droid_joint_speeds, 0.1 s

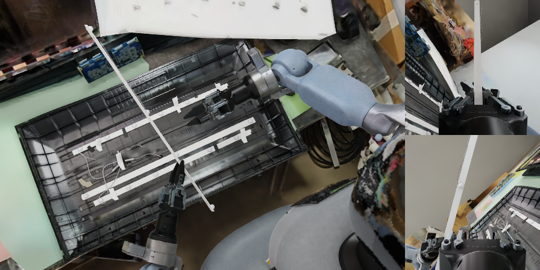R joints -36 71 -4 58 38 -25 -67, 460 60 187, 4 99 -15, 70 -13 -70, 44. L joints 78 -48 2 -84 -91 -15 51, 362 136 198, 75 -65 12, -41 -32 85, 18. Camera 68 232 1350, 28 -15 -95, -47 -88 0

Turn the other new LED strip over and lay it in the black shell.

[-0.13, 0.13, 0.21, -0.14, 0.36, -0.18, -0.10, 0.57, -0.04, -0.32, 0.06, 0.13, -0.11, -0.02, 0.09, 1.00]
